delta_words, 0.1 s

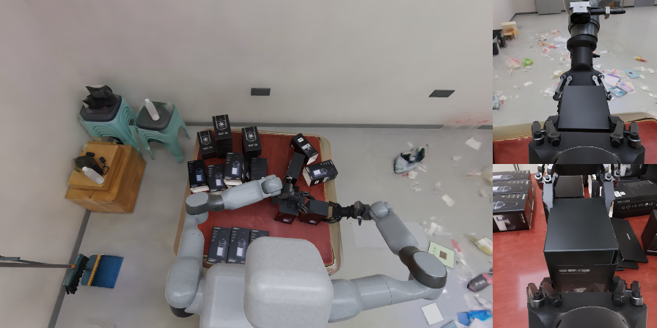R 423 1253 382, -73 66 16, 22 0 98, 74. L 382 1178 389, 86 49 -18, -21 2 -98, 68. Camera 1368, 2 88 48, 100 -2 0

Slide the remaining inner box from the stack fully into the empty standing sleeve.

R close 41 L left 1 down 1 away 2 tipaway 0 open 17
